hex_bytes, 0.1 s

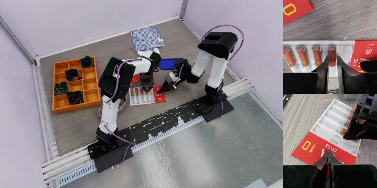R 105 852 522, -84 27 -46, -53 -25 81, 0. L 30 854 546, -3 97 24, 99 1 11, 13. Camera 873, 0 86 51, 100 0 0

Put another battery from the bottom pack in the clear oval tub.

800800800800800800FFF7FB7837667F784C792FFF
